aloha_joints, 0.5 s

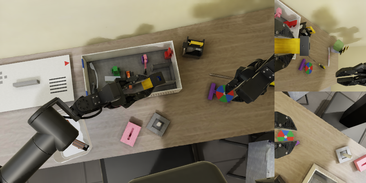R joints 8 -121 11 -128 -28 -7 57, 277 -285 234, -20 20 -96, 84 53 -7, 24. L joints -16 51 -42 -129 30 27 -26, 353 -28 200, 23 -89 -40, -97 -22 -7, 33. Camera 202 34 990, 16 -3 -99, -16 -99 0
[-0.274, 0.894, -0.730, -2.248, 0.526, 0.467, -0.457, 0.30, 0.146, -2.111, 0.184, -2.231, -0.492, -0.121, 1.002, 0.23]

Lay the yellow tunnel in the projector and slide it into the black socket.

[-0.450, 0.843, -0.793, -2.266, 0.509, 0.725, -0.516, 0.00, 0.193, -2.124, 0.262, -2.268, -0.283, -0.114, 0.933, 0.22]
